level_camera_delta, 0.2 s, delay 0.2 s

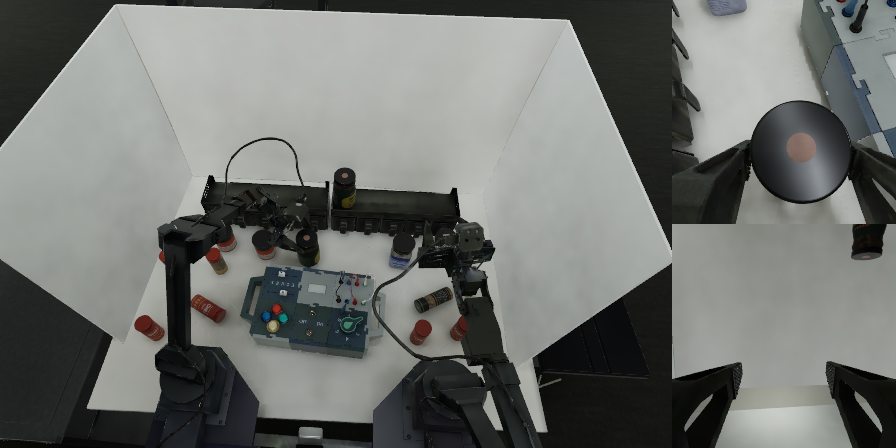R 238 707 450, -9 18 98, -100 3 -9, 67. L -90 984 570, 65 71 -28, -39 0 -92, 67. Camera 1096, 0 84 54, 100 0 0

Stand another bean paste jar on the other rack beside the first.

R500500500 L500489500501500499459
